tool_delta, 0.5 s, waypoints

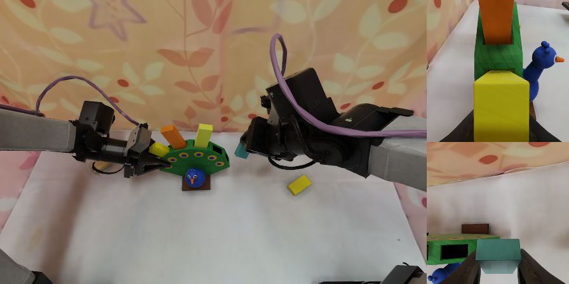R 85 425 257, -39 81 44, 90 44 -3, 28. L -118 490 245, 95 33 -1, 2 -10 -99, 27. Camera 574, 0 86 52, 100 0 0

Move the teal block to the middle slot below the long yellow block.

R512450500510528500472 L500500500500500500473
